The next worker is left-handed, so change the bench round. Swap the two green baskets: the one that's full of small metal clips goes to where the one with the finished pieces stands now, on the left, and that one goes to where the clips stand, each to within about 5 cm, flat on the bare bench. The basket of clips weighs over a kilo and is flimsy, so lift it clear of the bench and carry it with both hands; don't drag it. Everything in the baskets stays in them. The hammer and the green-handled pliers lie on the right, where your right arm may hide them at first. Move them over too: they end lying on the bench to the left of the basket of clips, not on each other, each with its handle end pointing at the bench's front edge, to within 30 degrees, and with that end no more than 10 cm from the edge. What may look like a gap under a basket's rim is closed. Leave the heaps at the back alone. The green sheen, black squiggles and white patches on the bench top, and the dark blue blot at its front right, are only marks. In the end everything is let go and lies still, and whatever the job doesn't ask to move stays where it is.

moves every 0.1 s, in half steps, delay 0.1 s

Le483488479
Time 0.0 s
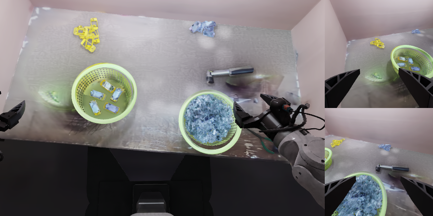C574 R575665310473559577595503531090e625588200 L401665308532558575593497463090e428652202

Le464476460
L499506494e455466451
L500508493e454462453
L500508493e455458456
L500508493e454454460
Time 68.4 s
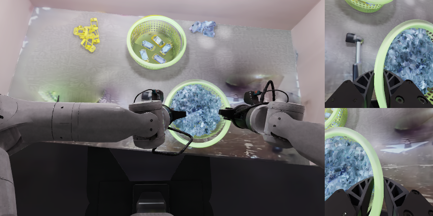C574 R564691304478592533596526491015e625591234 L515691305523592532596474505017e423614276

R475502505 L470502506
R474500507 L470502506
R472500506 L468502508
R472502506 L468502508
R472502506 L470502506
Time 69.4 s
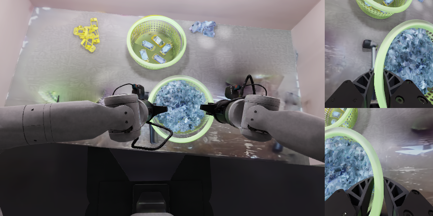C574 R550691308478592532596526491015e621591248 L501691308523592532596474505017e411612270

R476500508 L471500507
R474500507 L470500509
R473502508 L468502508
R471502507 L468502508
R474502507 L470500506
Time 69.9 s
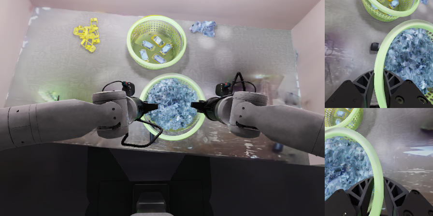C574 R543691310478592532596526491015e617592255 L494691310523592532596474505017e405609266

R474502507 L470500506
R474502507 L471502507
R474502507 L470502509
R474500507 L468500508e483502479
R474500507 L471500507e483502479
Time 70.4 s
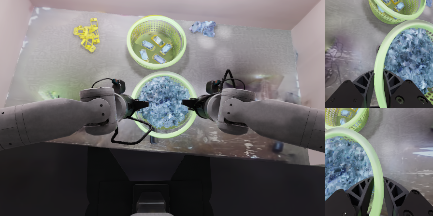C574 R536691312478592533596526491015e613593261 L487691312523592532596474505017e401607263

R474502507 L470502506
R472504506 L470502506
R474502507 L468502508
R474500507 L470500509
R474500507 L470500509
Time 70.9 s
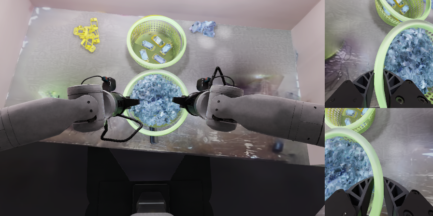C574 R529691313478592532596526492015e608594267 L480691313523592532596474505017e397606259

R473502508 L469500511
R473502508 L469500511
R473500508 L469500511
R474500507 L467500510
R474502507 L470500509
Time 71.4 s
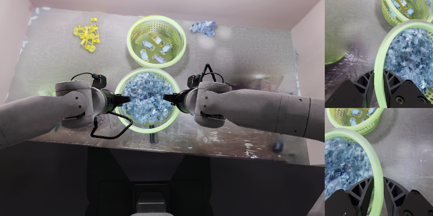C574 R522691315478592532596526492015e603595272 L473691315523592532596474505017e394604255

R474502507 L470500509
R474502507 L469500511
R471500507 L467500510
R471500507 L467500510e490502482
R474502507 L470500509e492504483
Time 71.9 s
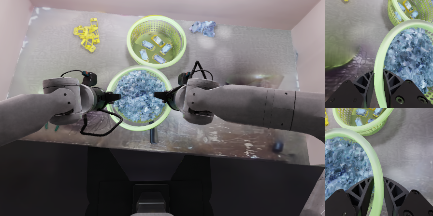C574 R515691317478592532596526492015e598596276 L466691317523592532596474505017e391603252

R475502505 L471502507
R473502504 L470502506
R472502506 L467502510
R471502507 L467500510
R474500507 L470500509
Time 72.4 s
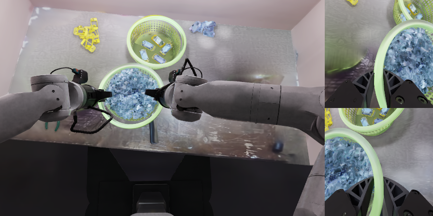C574 R508691319478592532596526492015e592597280 L459692319523592532596474505017e389602248

R474500507 L469500511
R472502506 L469500511
R471502507 L467500510
R471502507 L467500510
R472500506 L469500511
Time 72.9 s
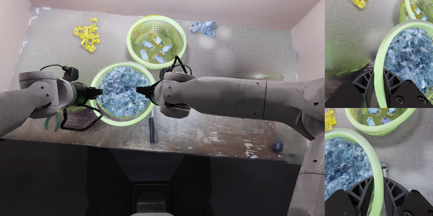C574 R502691321478592532596526492015e586599283 L453692321523592532596474505017e388600245

R474502507 L469500511
R472502506 L467500510
R470504506 L467502510
R471504507 L467502510
R474504507 L470502509
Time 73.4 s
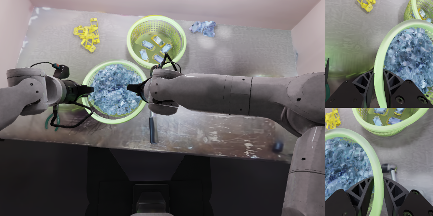C574 R494692323478592532596526492015e579600285 L445692323523592532596474505017e387599243

R475506505 L470504509
R475510505 L470508509
R473512504 L471512507
R476512503 L472512506
R479516503 L475514505
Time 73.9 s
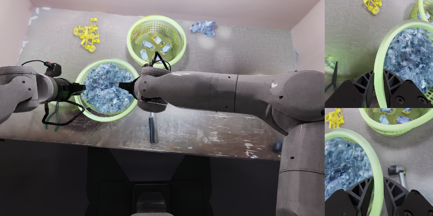C574 R487694325478592533596526491015e573602287 L438694325523592532596474505017e386599242

R483518501 L478516505e501514496
R486518500 L482518502e502514497
R490514501 L486516503
R493516500 L489516502
R496516499 L492516502
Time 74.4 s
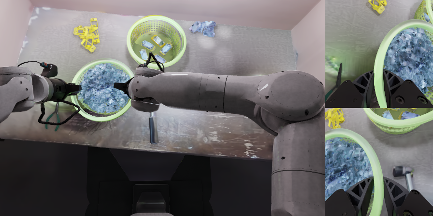C574 R484697326478592533596526491015e569604287 L435697326523592532596474505017e386601242

R497518498 L493516500
R498514499 L494512501
R499512497 L496512502
R501512498 L496512502
R499514497 L494514501
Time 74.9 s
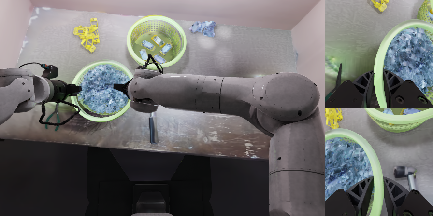C574 R484700326478592533596526491015e567606287 L435700326523592532596474505017e387602242

R498512499 L494512501
R499512497 L494510501
R499512497 L496510502
R499512497 L497512501
R499512497 L497512501
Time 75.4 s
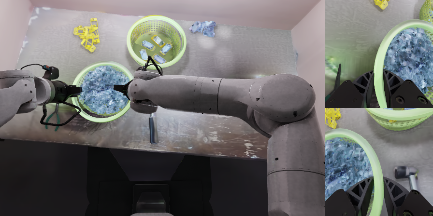C574 R483702326478592533596526491015e566607287 L434702326523592532596474505017e387603243

R499512497 L497512501
R499512497 L497512501
R499512497 L497512501
R499512497 L497512501
R499508497 L497508501
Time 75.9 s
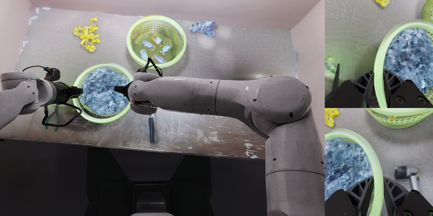C574 R483705326478592533596526491015e566609287 L434705326523592532596474505017e388604244

R499504497 L497504501
L496502502
L496502502
L496500502
hold
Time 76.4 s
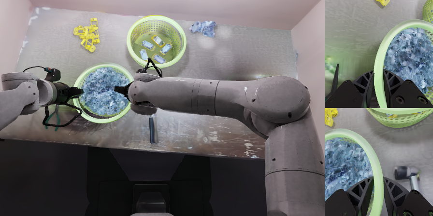C574 R483705326478592533596526491015e565609286 L434706326523592532596474505017e388604244

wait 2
R501502498500500500521 L497500501500500500523
R501502498500500500521 L497500501500500500523
R499502497500500500516 L501500498498500499518
L511502495
L511502495
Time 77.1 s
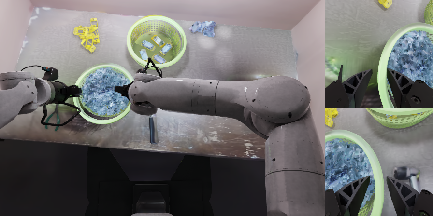C574 R484705326478592533596526491034e566609286 L433705327522592533597475506039e388604244

L507502497
L505502496
R502490494 L502490494
R504480491 L497478491
R509474494 L494470491
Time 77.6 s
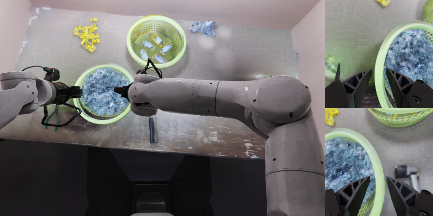C574 R483704325478592533596526492034e566608287 L434705325523592531596474505039e388603243

R509474497 L496470492
R508476498 L501472491
R510478499 L501470491501500503500
R510478499 L501470491
R508482498 L502474494
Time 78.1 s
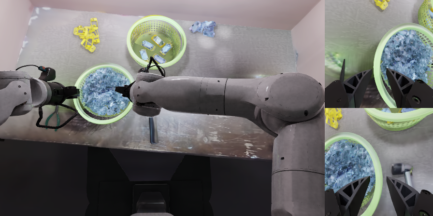C574 R485699323478592533596526492034e570605287 L433698323522592531597475505039e386600240

R511482502500504500500 L509480494
R514482507 L517482492501500503500
R515482510503504499500 L523482494
R516482508 L525482495502500501500
R513486506 L519486496
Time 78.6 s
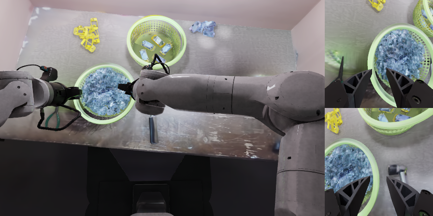C574 R488694324479592534596526490034e573603287 L437693320521593531597476505039e385599239

R517490511500502500500 L522490495501500503500
R518492512500504500500 L524492497
R519492515 L533492498502500501500
R517492514503504499500 L531494496502500504500
R516494513 L529496495
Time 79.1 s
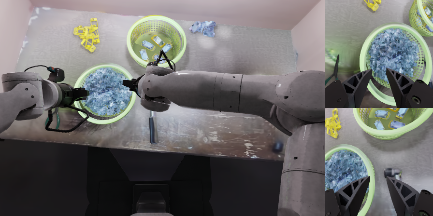C574 R492692327480591535596526488034e576601286 L443691319518593532598479506039e386599240

R515496514500504500500 L531496496500500500505
R517496518 L528496497501500503505
R517496521503504499500 L531496496e508518510
R517496521 L534496496e508520510
R515498517 L529502493499500502500
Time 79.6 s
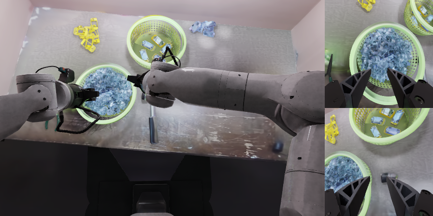C574 R496691330481591537596526485034e578600286 L449690319516593533598481506044e387602243

R517498518500504500500 L529500493
R518498519501506498500 L532498495501500503500
R518498519 L532498495
R518498519503504499500 L535498494
R517498518 L527500496499500502500
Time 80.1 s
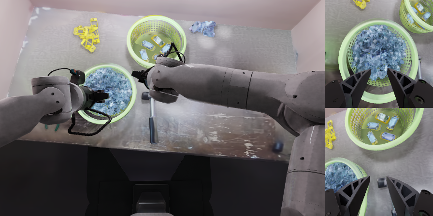C574 R500691334483591538595525483034e579600285 L457690317514593533598483506044e390605247

R517498518502504501505 L527500496
R518498519502504501505 L531498496501500503500
R518498519 L532498495
R518498519501504498500 L535498494501500503500
R517498518 L527498496
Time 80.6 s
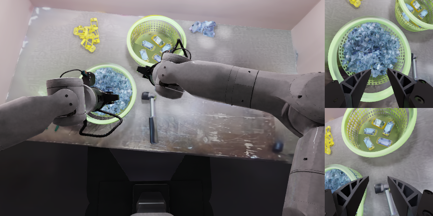C574 R504691338483590539595526481038e581600285 L464690316510594533599487508044e393608252

R515498517503504499500 L530498494500502500505
R517498518 L529500495501500503505
R518498519500504500500 L532500495
R520498520501504498500 L535498494e519522515
R517498518 L527500496501500503500e517520511
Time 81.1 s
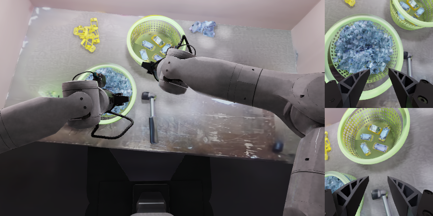C574 R508691342485590541594525478038e582599284 L471689315509594533599488507048e397611256

R515498517502504501500 L528502494
R518498519 L530502494
R518498519503504499500 L529504495501500503500
R518498519501504498500 L529504495
R515498517501504498500 L527502496
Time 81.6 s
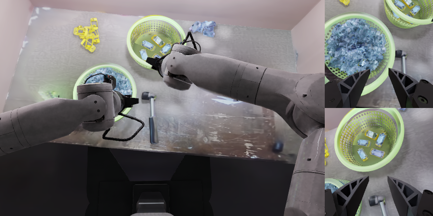C574 R511691346486590542594526476038e583599284 L477690314507594533599490508048e402614260

R515498517 L524504497501500503500
R517498518502504501500 L527506496
R518498519 L532506495499500504500
R518498519503504499500 L529506495e529498529
R515498517 L528504497e523490527
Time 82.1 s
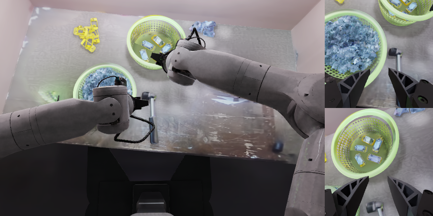C574 R515691350487589543593526474038e583599284 L484691313504594533599493508048e408617264

R517498518500504500500 L523504501501500503505
R522498522500506500500 L527506499501500503505
R522496522503506499500 L529508495501500503500
R518498519 L527508496
R519498522503504499505 L524510497501500503500e527490525
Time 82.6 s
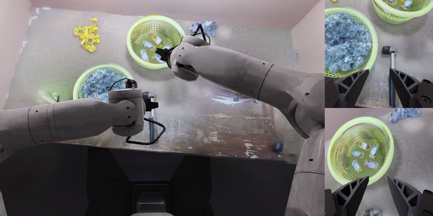C574 R519690354489589545592526471038e584599284 L490692312502594534600495508053e414617269

R520498520503504499505 L521510497e526484526
R518498517502504501500 L521504502
R515498514 L516504501501500503500
R513498513500504500500 L513506499
R513500513 L513506499e520486518
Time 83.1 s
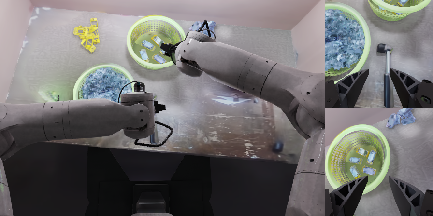C574 R523690359491588546591526469043e584599283 L496694311500594534600497508053e420616274

R511500512 L513508499e518482519
R507500507 L509502504
R506498506500502500500 L509502501501500503500
R507498507 L510504499
R508498510 L510504499e516482515
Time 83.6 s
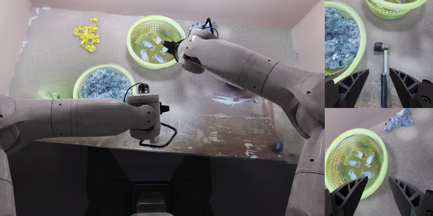C574 R525690361492588547591526467043e584599283 L498696311499594534600498508053e423614277

R506500509501502498500 L507504500e515478517
R506498509 L506500506
R506498506 L508502503
R507500507502502501500 L508504498501498503500
R508498510 L508506498e520486513
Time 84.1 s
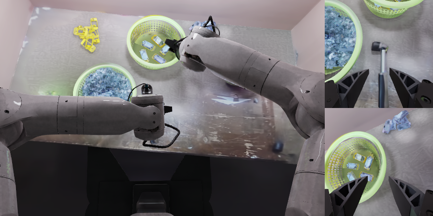C574 R526690362492588547591526467043e584599283 L500697311498594534600499508053e426612279

R511500509 L511506498e519480515
R511500509500502500500 L507502504
R509500508 L508502503
R507500507 L510504499
R504500505 L506502499e512490508
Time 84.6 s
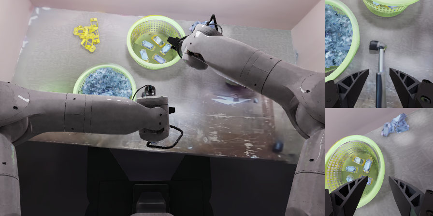C574 R528690364493588548590526466043e584599283 L502698310497594534600500509053e429610281

Le507488507
L499498504
hold
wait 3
R502504501 L501506503
R504508505 L503512507
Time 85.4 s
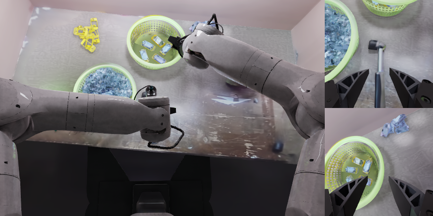C574 R529690365493588548590526466043e584599283 L503698310497594534600500509053e431609282

R506516509 L503522507499502502500
R507520512 L504528508
R507524512 L504528508
R505524515 L504528505500502500500e512502503
R503526514 L502530504e511504502
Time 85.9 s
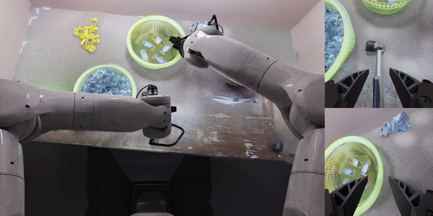C574 R530694367492588548590527465043e582602284 L504704312497594533600500508053e433611282

R503526514 L500528507
R502524511 L502526504
R501524513 L501528498
R500524514 L501530498
R501526513 L499530497
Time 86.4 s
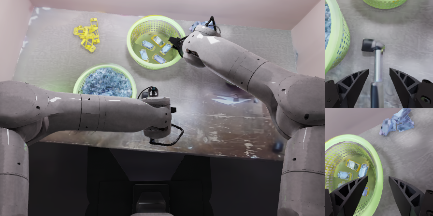C574 R530700371492588548590527465043e577605285 L504711314498594534600500508053e436613282

R500524512 L499528497
R500522512 L499526497
R499516509 L499518497
R501510506 L499512497
R503504502501502498460 L501506498500502500460
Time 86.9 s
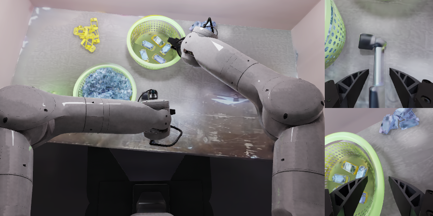C574 R529706373492588548590527465043e571609285 L504716314497594534600500508053e437615281

R502502501501502498460 L501504498500502500460
R501502498501500498473 L501502498500502500462
R501502498500500500486 L501502498500502500480
R501502498498500499486 L499502497500502500480
R503502499498500499486 L499502497500500500480
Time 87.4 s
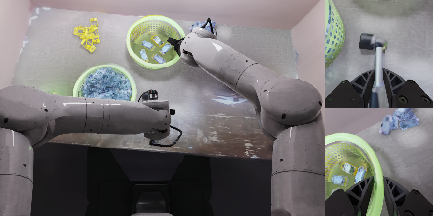C574 R529706374493588548590526465015e571609285 L504717314498594534600500507022e437615281

R503496499 L499494497
R501490498 L499484497
R502482501 L500474500
R501476503 L503466507
R501474506 L501464506
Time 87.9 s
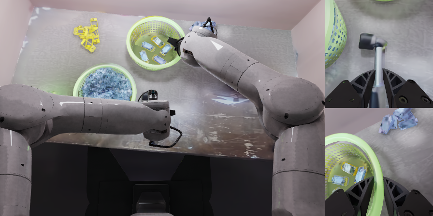C574 R530704373494588547590525465015e572608285 L504713313497594533600500507022e436614281

R499478504 L501470506e488496500
R498478506 L501470506e489496498
R499476504 L501470503
R500472507 L503466502
R501476506 L501470506
